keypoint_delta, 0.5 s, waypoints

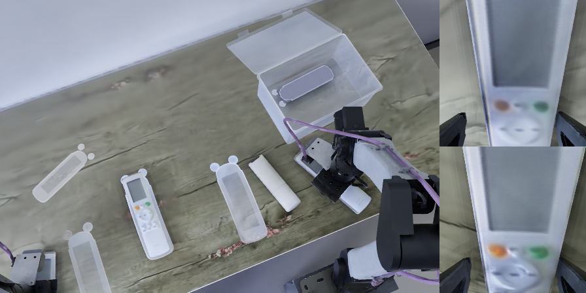R 269 1029 257, 0 100 -3, 68 2 73, 68. L -395 1023 -8, -1 100 -1, 100 1 8, 69. Camera 1047, 0 95 32, 100 0 0

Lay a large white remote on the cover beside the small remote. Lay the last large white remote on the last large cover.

R501500501502501508497499501 L503503497500499498509502499
